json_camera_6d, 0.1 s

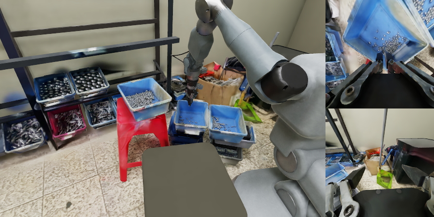R 821 -200 1056, -41 -28 87, 91 -25 34, 101. L 173 -25 1145, 0 80 60, 54 50 -68, 6. Camera 984, 0 -81 -59
{"right": {"position": [0.821, -0.200, 1.056], "rotation": [-0.124, -0.924, -0.361, 0.905, -0.254, 0.340], "gripper": 0.101}, "left": {"position": [0.173, -0.025, 1.145], "rotation": [0.844, -0.318, 0.432, 0.537, 0.505, -0.676], "gripper": 0.006}}

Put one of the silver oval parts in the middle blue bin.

{"right": {"position": [0.821, -0.200, 1.056], "rotation": [-0.124, -0.924, -0.361, 0.905, -0.254, 0.340], "gripper": 0.101}, "left": {"position": [0.195, 0.023, 1.186], "rotation": [0.867, -0.293, 0.404, 0.499, 0.512, -0.699], "gripper": 0.000}}
